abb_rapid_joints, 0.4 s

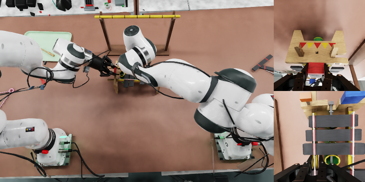R joints 91 48 -49 -91 36 119 128, 415 10 119, 0 -7 -100, -100 9 -1, 18. L joints 5 9 -39 -141 -77 146 -51, 386 152 149, -6 -70 -71, 100 -8 0, 41. Camera -90 16 1039, 36 1 -93, -3 -100 -2
T_ROB_R: MoveAbsJ [91.0,47.7,-48.8,-90.7,36.1,118.5,128.4], vmax, fine, tool0;
T_ROB_R: g_MoveTo 17.8;
T_ROB_L: MoveAbsJ [4.6,9.1,-38.6,-140.5,-76.7,146.0,-51.4], vmax, fine, tool0;
T_ROB_L: g_MoveTo 40.8;

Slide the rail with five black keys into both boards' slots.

T_ROB_R: MoveAbsJ [91.8,45.1,-50.8,-89.1,34.1,114.6,129.3], vmax, fine, tool0;
T_ROB_R: g_MoveTo 17.7;
T_ROB_L: MoveAbsJ [4.6,9.2,-38.5,-140.4,-76.9,145.7,-51.4], vmax, fine, tool0;
T_ROB_L: g_MoveTo 0.4;
